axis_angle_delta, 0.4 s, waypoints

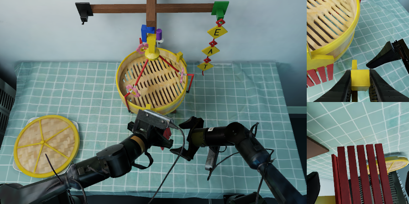R 212 -88 179, 15 69 -71, -92 37 16, 93. L 229 -25 274, 61 -49 -62, -47 -86 21, 17. Camera 0 -10 949, 41 1 -91, 0 -100 -1

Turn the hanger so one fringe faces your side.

right position: 0.1 -1.4 1.2; rotation: -0.34 -0.63 -0.70 1.2; gripper: 9.4
left position: 2.2 7.0 14.6; rotation: -0.83 0.14 0.54 12.6; gripper: 0.2
